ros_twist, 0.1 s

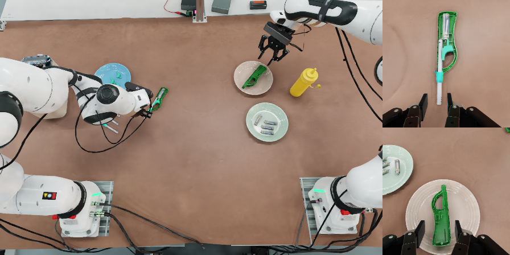R 604 -294 127, -36 36 -86, 71 70 0, 52. L 376 282 58, 21 -11 -97, -41 -91 1, 34. Camera -40 44 1050, 33 1 -95, -2 -100 -2

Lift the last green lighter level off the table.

right_twist: {linear: {x: 0.000, y: 0.000, z: 0.000}, angular: {x: 0.00, y: 0.00, z: 0.00}}
right_gripper: {position: 0.052}
left_twist: {linear: {x: 0.004, y: -0.001, z: 0.001}, angular: {x: 0.00, y: -0.02, z: -0.02}}
left_gripper: {position: 0.034}
